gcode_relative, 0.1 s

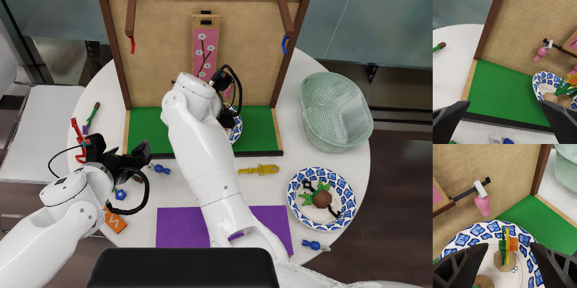R 564 -97 127, 55 -45 -71, -64 -77 0, 41. L 460 131 123, 86 -21 -47, 1 -91 42, 70. Camera 3 -3 847, 53 -8 -84, -6 -100 6

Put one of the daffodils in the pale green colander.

T1 G91 G1 X1.5 Y-1.5 Z-1.8 A0.0 B0.0 C0.0 S39.3
